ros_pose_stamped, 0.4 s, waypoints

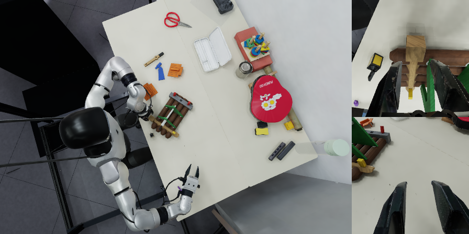R 294 -250 120, 59 72 -37, 77 -64 0, 29. L 186 62 66, 18 -20 -96, 79 62 1, 34. Camera 240 -160 1040, 7 17 -98, 93 -37 0
right_pose: {position: {x: 0.2937, y: -0.2496, z: 0.1204}, orientation: {x: -0.749, y: -0.352, z: -0.508, w: 0.238}}
right_gripper: {position: 0.0290}
left_pose: {position: {x: 0.1861, y: 0.0616, z: 0.0662}, orientation: {x: 0.433, y: 0.891, z: -0.052, w: 0.124}}
left_gripper: {position: 0.0342}

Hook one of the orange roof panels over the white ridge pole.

right_pose: {position: {x: 0.2936, y: -0.2497, z: 0.1205}, orientation: {x: -0.749, y: -0.352, z: -0.508, w: 0.238}}
right_gripper: {position: 0.0295}
left_pose: {position: {x: 0.1872, y: 0.0809, z: 0.0697}, orientation: {x: 0.202, y: 0.972, z: -0.047, w: 0.111}}
left_gripper: {position: 0.0337}
